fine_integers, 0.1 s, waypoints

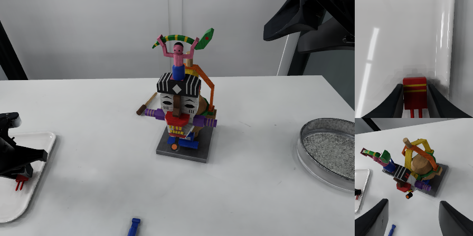R 295 -164 352, 62 42 -66, 18 -90 -40, 50. L 342 338 24, 27 2 -96, 12 -99 1, 25. Camera -2 -21 470, 76 1 -65, 0 -100 -1
29494,-16373,35218,-25083,-421,-9511,5006,34179,33779,2421,-30997,-1946,-4302,2456

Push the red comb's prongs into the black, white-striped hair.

29494,-16375,35214,-25085,-422,-9513,5013,32166,30787,6421,-29250,2213,-8489,0
